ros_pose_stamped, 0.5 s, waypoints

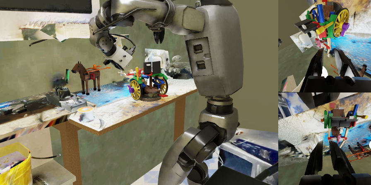R 233 -40 234, -3 -1 -100, 27 96 -1, 14. L 266 135 146, 10 -75 -65, 27 65 -71, 23. Camera -363 749 302, 64 -71 -29, -74 -67 0
right_pose: {position: {x: 0.2328, y: -0.0401, z: 0.2340}, orientation: {x: -0.139, y: -0.990, z: 0.005, w: 0.013}}
right_gripper: {position: 0.0137}
left_pose: {position: {x: 0.2658, y: 0.1348, z: 0.1456}, orientation: {x: 0.105, y: 0.902, z: -0.406, w: 0.100}}
left_gripper: {position: 0.0235}

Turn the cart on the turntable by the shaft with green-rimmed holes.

right_pose: {position: {x: 0.2318, y: -0.0402, z: 0.2347}, orientation: {x: -0.136, y: -0.991, z: 0.007, w: 0.014}}
left_pose: {position: {x: 0.2934, y: 0.1133, z: 0.1473}, orientation: {x: 0.150, y: 0.926, z: -0.326, w: 0.115}}
left_gripper: {position: 0.0238}
